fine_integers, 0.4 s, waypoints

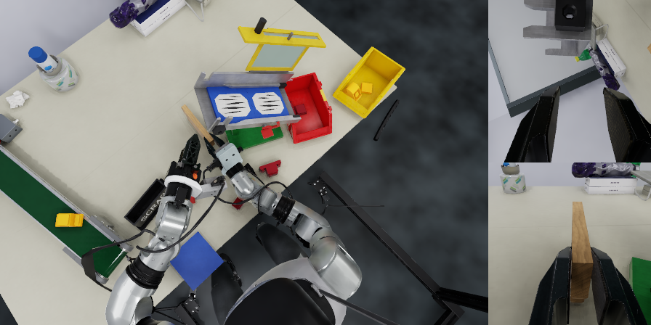R 409 -122 66, 100 2 -1, 2 -100 0, 14. L 365 -69 226, 68 -69 -24, 12 43 -89, 33. Camera 136 -33 823, 21 -16 -96, -60 -80 0
40888,-12235,6574,-22234,-275,-21968,1388,36530,-6930,22587,-3904,20092,-13314,3335

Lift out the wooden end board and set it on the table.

40908,-12348,6547,-22332,-287,-21908,3200,36530,-6930,22587,-3904,20092,-13314,3372
